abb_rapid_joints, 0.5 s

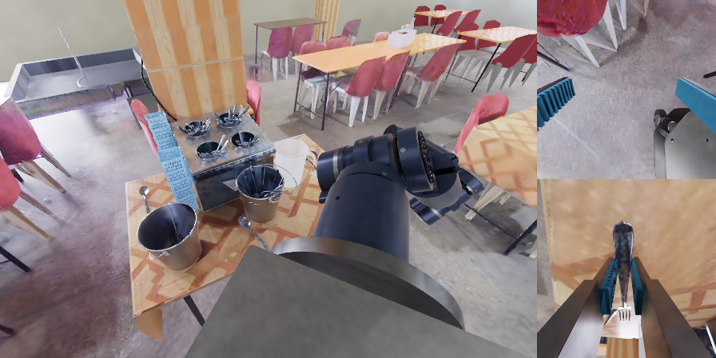R joints 56 -52 147 60 69 -65 -57, 46 -893 45, 36 -8 -93, 23 97 0, 13. L joints -44 -90 115 -142 26 67 -16, 334 420 35, 53 0 -85, 0 -100 0, 92. Torso joints 555. Base. Head -66 42. Camera 104 -71 765, 31 -67 -67, -91 -41 -1
T_ROB_R: MoveAbsJ [55.9,-52.3,147.3,60.3,68.7,-64.6,-57.4], vmax, fine, tool0;
T_ROB_R: g_MoveTo 13.3;
T_ROB_L: MoveAbsJ [-43.8,-89.9,114.5,-141.9,26.3,67.1,-16.3], vmax, fine, tool0;
T_ROB_L: g_MoveTo 91.8;
Set_torso [555.0];
Set_base [0.0,0.0,0.0];
Set_head [-66.5,41.9];

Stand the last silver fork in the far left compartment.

T_ROB_R: MoveAbsJ [52.0,-52.3,148.6,63.1,70.8,-65.2,-56.3], vmax, fine, tool0;
T_ROB_R: g_MoveTo 6.8;
T_ROB_L: g_MoveTo 91.6;
Set_head [-66.4,42.0];
